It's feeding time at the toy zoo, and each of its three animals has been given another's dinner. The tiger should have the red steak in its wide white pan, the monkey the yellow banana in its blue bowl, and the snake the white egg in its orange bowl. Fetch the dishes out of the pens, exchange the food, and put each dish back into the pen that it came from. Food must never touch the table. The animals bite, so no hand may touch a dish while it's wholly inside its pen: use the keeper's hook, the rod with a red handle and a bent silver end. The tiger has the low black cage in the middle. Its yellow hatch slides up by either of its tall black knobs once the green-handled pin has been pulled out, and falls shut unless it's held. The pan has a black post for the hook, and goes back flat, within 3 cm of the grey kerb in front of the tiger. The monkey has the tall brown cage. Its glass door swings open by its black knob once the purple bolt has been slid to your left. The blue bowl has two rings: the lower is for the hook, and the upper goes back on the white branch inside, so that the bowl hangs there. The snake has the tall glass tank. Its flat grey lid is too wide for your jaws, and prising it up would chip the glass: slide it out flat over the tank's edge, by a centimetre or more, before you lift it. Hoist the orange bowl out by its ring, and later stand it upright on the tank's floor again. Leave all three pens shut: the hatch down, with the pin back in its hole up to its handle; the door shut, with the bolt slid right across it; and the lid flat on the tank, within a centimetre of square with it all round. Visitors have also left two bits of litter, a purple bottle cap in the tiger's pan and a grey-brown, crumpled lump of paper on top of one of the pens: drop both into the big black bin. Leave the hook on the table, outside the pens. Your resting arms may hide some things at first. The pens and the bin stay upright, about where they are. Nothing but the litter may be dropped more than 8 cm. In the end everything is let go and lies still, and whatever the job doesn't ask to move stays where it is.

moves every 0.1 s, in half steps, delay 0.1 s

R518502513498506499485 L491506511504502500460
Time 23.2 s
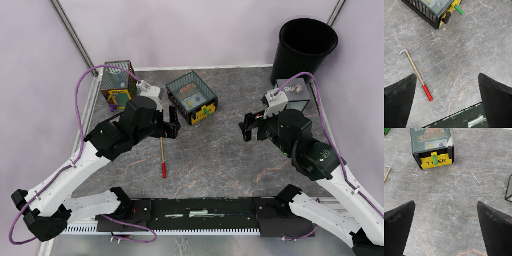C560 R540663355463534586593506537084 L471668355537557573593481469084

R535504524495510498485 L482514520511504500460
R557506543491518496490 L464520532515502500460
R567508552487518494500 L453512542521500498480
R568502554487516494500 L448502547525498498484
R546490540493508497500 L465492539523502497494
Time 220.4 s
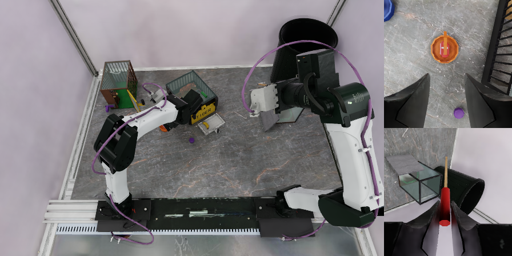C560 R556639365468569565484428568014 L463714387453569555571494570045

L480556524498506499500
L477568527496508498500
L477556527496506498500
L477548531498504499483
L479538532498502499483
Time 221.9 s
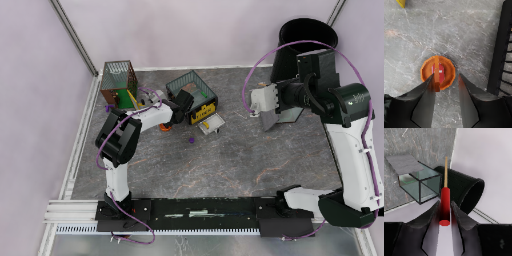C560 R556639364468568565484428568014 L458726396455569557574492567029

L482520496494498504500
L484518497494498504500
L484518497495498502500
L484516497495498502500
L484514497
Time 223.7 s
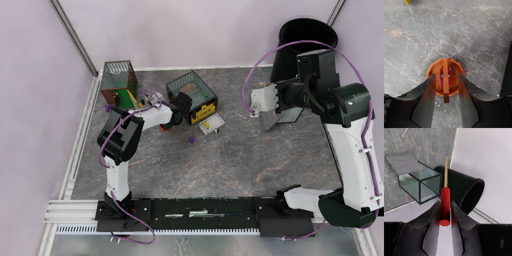C560 R556639364468568565485428568014 L455731395453570554573496568029

L496512498
L495514498497498503500
L496514498
L496512500497498503500
L497506501
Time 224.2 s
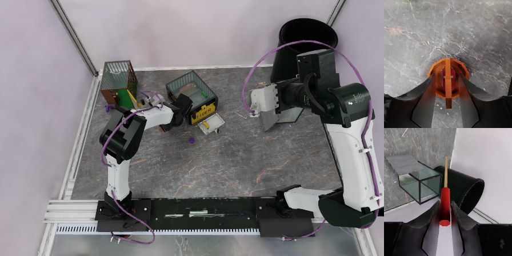C560 R556639364468568565485428568014 L455734394452571552573500568029

hold
L498496504502498501471
L498496504502498501470
L499496502500498500481
L499496502500498500482
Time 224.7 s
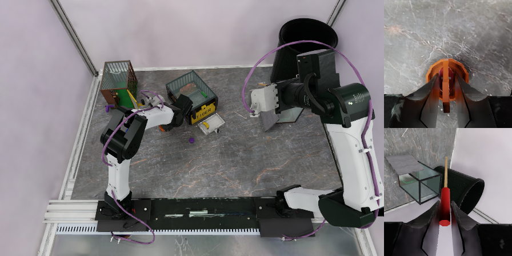C560 R556639364468568565485428568014 L455735394452571552573500568019

L499496502500500500482
L500496504
L500496504
L500496504
L500496504
L500496504
L501496503
L503496503
L504496502
L504498502
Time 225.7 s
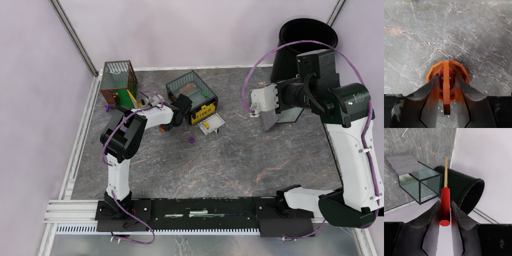C560 R556639364468568565485428568013 L455735395452571552573500569019

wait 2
L504488502503500499490
L505478504505500498490
L506462507509500495490
L507448510514500493490
L508440510515500491490
L508434510517500490490
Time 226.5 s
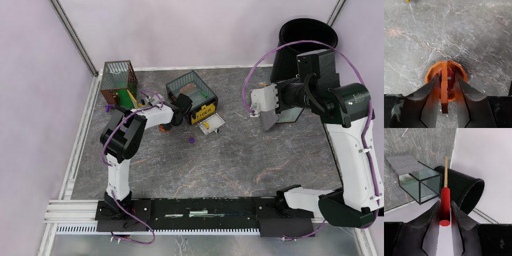C560 R556639364468568565485428568014 L455733395452571552573499569019

L506444496514496498490
L504458482512494503490
L509464469511494509490
L513458466517494512490
L521454463525494518490
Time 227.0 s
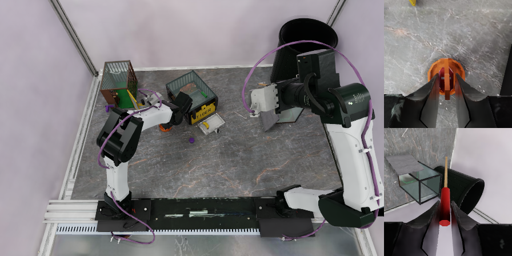C560 R556639364468568565485428568014 L456729394451569554572497570019

L520450465533492524490
L527434468541492527490
L535422472546494529490
L548410467536498523490
L555406461523502517490
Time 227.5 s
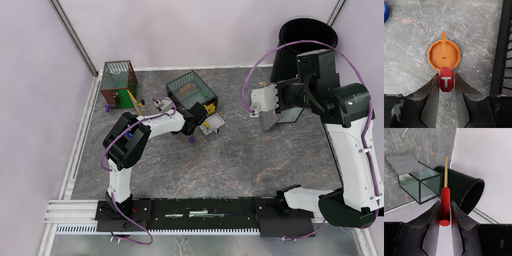C560 R556639364468568565485428568014 L464722388445555563573494569019

L559426467504508511490
L561446477491516509490
L565466487483520508490
L571480493480524504490
L581488495478526501490
